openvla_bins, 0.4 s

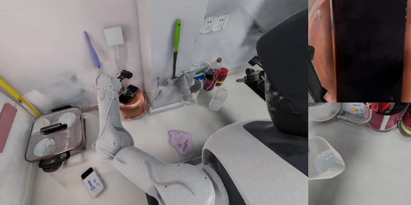R 580 -176 869, -54 -12 83, 74 -53 41, 121. L -177 -66 877, 21 13 97, 89 39 -24, 97. Camera 1071, -1 -61 -79

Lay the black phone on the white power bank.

128 128 128 128 128 128 255 128 129 130 128 128 128 206
